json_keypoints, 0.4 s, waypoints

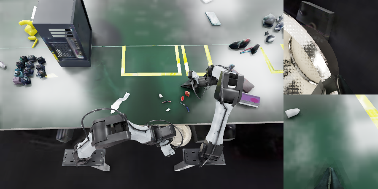R 420 -251 12, 5 89 -45, 99 -9 -6, 0. L 112 -140 -47, 18 -51 -84, -32 78 -54, 13. Camera -124 27 939, 46 -2 -89, -1 -100 1
{"right": {"points": [413.1, -357.7, 65.9, 409.6, -249.7, 12.8, 429.5, -251.5, 11.6]}, "left": {"points": [90.5, -79.0, 53.7, 107.1, -127.1, -56.1, 117.6, -152.8, -38.4]}}

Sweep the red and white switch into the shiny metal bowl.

{"right": {"points": [414.6, -354.0, 57.5, 409.8, -245.5, 5.5, 429.7, -247.1, 4.3]}, "left": {"points": [95.9, -83.5, 47.4, 111.3, -136.2, -59.8, 117.4, -152.1, -49.2]}}
